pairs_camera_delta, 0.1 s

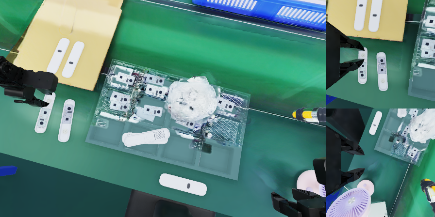R 318 229 518, -3 11 99, 99 -12 5, 49. L -411 -37 695, 0 27 96, -13 96 -27, 30. Camera 692, 1 -27 -96

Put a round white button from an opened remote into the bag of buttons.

R: rotation rx=+0.0 ry=+0.0 rz=+0.0 grip=+1 | L: position x=+0 y=+6 z=+15 rotation rx=-0.5 ry=-0.2 rz=+0.0 grip=-3
